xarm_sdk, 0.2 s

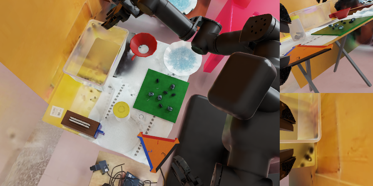R 633 -336 164, 65 12 -75, 0 -99 -16, 34. L 141 164 60, 73 -58 -36, -9 44 -89, 44. Camera 252 300 1317, 10 -29 -95, -95 -32 0
right.set_servo_cartesian([633.1, -336.0, 164.1, -168.3, -39.9, -7.8])
right.set_gripper_position(353)
left.set_servo_cartesian([140.8, 164.2, 60.3, -111.8, 15.6, -134.8])
left.set_gripper_position(453)

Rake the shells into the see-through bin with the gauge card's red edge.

right.set_servo_cartesian([633.2, -336.2, 164.3, -168.4, -39.9, -7.7])
right.set_gripper_position(349)
left.set_servo_cartesian([125.6, 169.2, 50.8, -106.0, 12.4, -127.4])
left.set_gripper_position(397)
